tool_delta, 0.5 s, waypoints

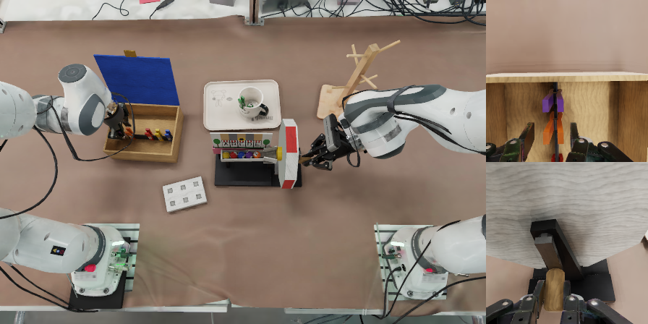R 208 947 331, -68 72 -13, 1 19 98, 22. L -442 966 457, -1 100 0, 7 0 100, 42. Camera 1046, -1 95 32, 100 1 0

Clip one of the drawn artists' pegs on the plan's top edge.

R498499499500500500478 L498501500500500500499
